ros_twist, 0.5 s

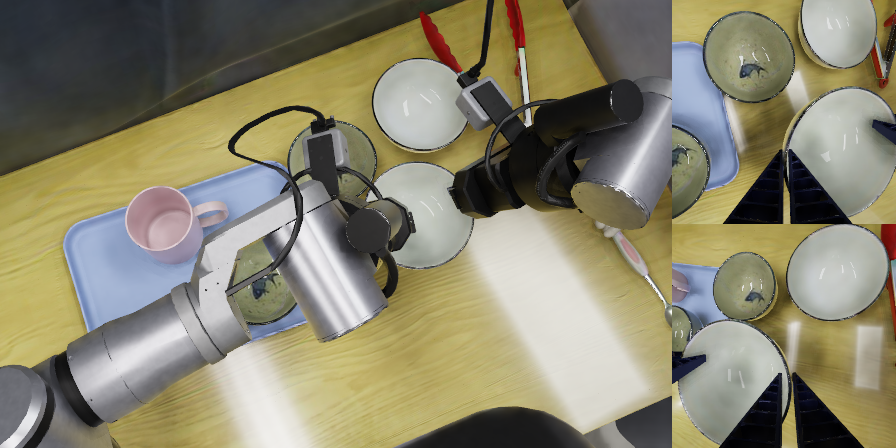R 368 -241 128, 36 33 -87, 21 -94 -27, 13. L 365 -127 126, 28 -31 -91, -20 -94 26, 7. Camera 167 -5 1014, 23 -10 -97, -38 -93 0

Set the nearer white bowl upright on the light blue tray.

right_twist: {linear: {x: 0.001, y: 0.000, z: 0.002}, angular: {x: -0.01, y: -0.01, z: 0.00}}
right_gripper: {position: 0.030}
left_twist: {linear: {x: -0.001, y: 0.000, z: 0.000}, angular: {x: 0.00, y: 0.00, z: 0.00}}
left_gripper: {position: 0.000}
